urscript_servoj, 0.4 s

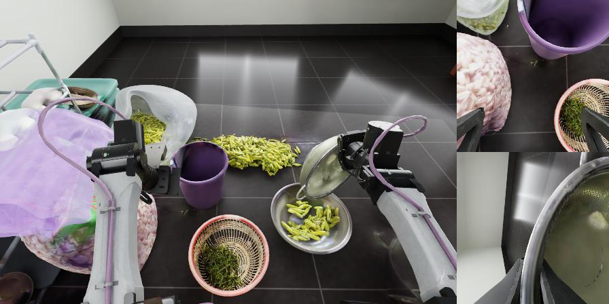R joints -3 73 69 -18 -2 77, 415 -248 350, 93 -2 -36, -36 -20 -91, 13. L joints 12 75 91 -79 7 11, 279 270 306, 47 -2 -88, -1 -100 2, 90. Camera -104 69 820, 70 2 -71, 2 -100 -1
servoj([-0.0599, 1.2735, 1.2086, -0.3102, -0.0328, 1.3458]) # right
rq_move(219) # right
servoj([0.2166, 1.3101, 1.5890, -1.3776, 0.1195, 0.1895]) # left
rq_move(0) # left

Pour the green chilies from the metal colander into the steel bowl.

servoj([-0.1782, 1.6597, 1.7164, -0.9386, 0.0686, 0.9239]) # right
rq_move(255) # right
